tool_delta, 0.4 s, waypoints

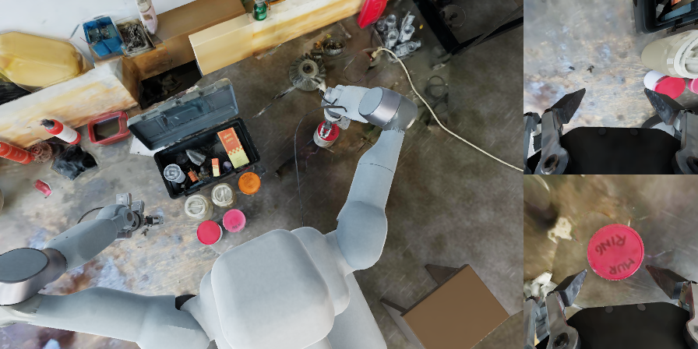R 288 1353 498, 0 100 0, -35 0 -94, 101. L -434 1239 60, 0 100 0, 99 0 16, 100. Camera 1476, 0 98 20, 100 0 0

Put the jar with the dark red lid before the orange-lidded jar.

R508499515500500500501 L500500500500500500501
